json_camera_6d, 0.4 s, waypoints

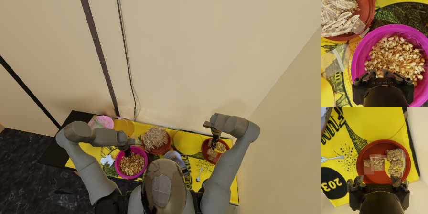R 429 303 1256, 19 72 67, 55 -64 54, 80. L -236 388 1272, 11 62 78, 11 77 -63, 18. Camera 1304, 2 -63 -77
{"right": {"position": [0.429, 0.303, 1.256], "rotation": [-0.815, -0.268, 0.514, 0.549, -0.640, 0.537], "gripper": 0.080}, "left": {"position": [-0.236, 0.388, 1.272], "rotation": [0.988, -0.157, -0.013, 0.114, 0.770, -0.628], "gripper": 0.018}}

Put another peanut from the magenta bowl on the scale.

{"right": {"position": [0.428, 0.303, 1.257], "rotation": [-0.815, -0.267, 0.514, 0.548, -0.640, 0.538], "gripper": 0.080}, "left": {"position": [-0.232, 0.407, 1.297], "rotation": [0.988, -0.157, -0.014, 0.113, 0.771, -0.627], "gripper": 0.019}}
